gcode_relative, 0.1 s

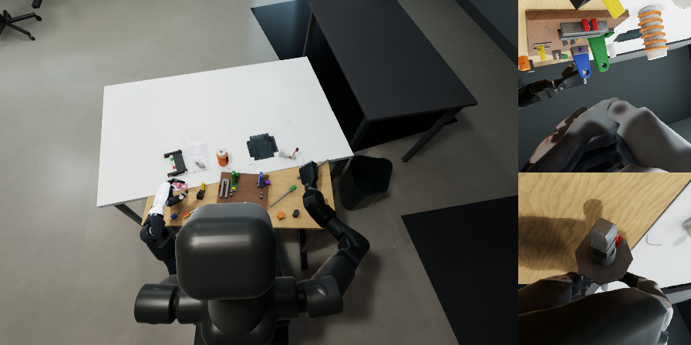R 563 -323 33, 49 -43 -76, 83 50 25, 10, tips -22 110 162, -23 142 179, -27 98 112, -46 102 113, -63 103 107. L 431 237 157, 42 -88 -23, 90 36 24, 32, tips 47 108 158, 50 163 163, 42 111 102, 62 113 95, 77 117 89. Camera -27 -37 1125, 47 -3 -88, -4 -100 2

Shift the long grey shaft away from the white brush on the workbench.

T1 G91 G1 X0.5 Y-0.4 Z-2.0 A0.3 B-0.2 C-0.1 S0.0
T2 G91 G1 X0.0 Y0.0 Z0.0 A0.0 B0.0 C0.0 S37.1
